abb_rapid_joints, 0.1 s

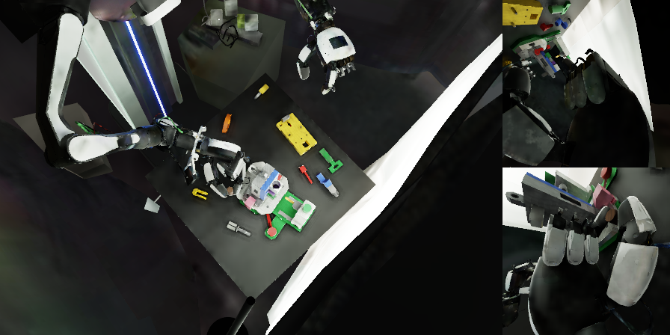R joints -50 -82 55 -145 -60 -4, 464 -125 58, 64 -32 -70, -55 -82 -13, 13, tips 37 92 67, 39 52 73, 22 74 5, 36 74 -9, 47 74 -25. L joints 70 -34 52 -18 -62 32, 423 242 146, 11 -88 -46, 98 1 21, 54, tips 43 -113 77, 42 -32 80, 28 -73 16, 41 -70 3, 56 -67 -11. Camera 691 -271 1244, -19 19 -96, 70 71 0
T_ROB_R: MoveAbsJ [-50.2,-81.6,55.5,-145.5,-59.5,-4.0], vmax, fine, tool0;
T_ROB_R: g_MoveTo 12.8;
T_ROB_R: Set_thumb [37.5,92.0,67.1];
T_ROB_R: Set_index [39.1,52.3,72.7];
T_ROB_R: Set_middle [21.7,74.2,4.8];
T_ROB_R: Set_ring [36.2,73.7,-9.3];
T_ROB_R: Set_little [47.1,74.0,-25.0];
T_ROB_L: MoveAbsJ [70.1,-33.5,52.4,-17.5,-61.7,32.3], vmax, fine, tool0;
T_ROB_L: g_MoveTo 54.5;
T_ROB_L: Set_thumb [43.0,-112.6,76.9];
T_ROB_L: Set_index [41.7,-32.0,80.2];
T_ROB_L: Set_middle [27.9,-72.7,16.4];
T_ROB_L: Set_ring [41.3,-70.2,2.7];
T_ROB_L: Set_little [55.8,-67.4,-11.5];

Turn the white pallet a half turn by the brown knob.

T_ROB_R: MoveAbsJ [-52.1,-80.7,54.5,-143.9,-61.0,-4.0], vmax, fine, tool0;
T_ROB_R: g_MoveTo 0.0;
T_ROB_R: Set_thumb [37.4,92.3,67.2];
T_ROB_R: Set_index [39.1,52.4,72.6];
T_ROB_L: g_MoveTo 60.0;
T_ROB_L: Set_thumb [43.1,-112.0,76.9];
T_ROB_L: Set_index [41.7,-32.4,80.1];
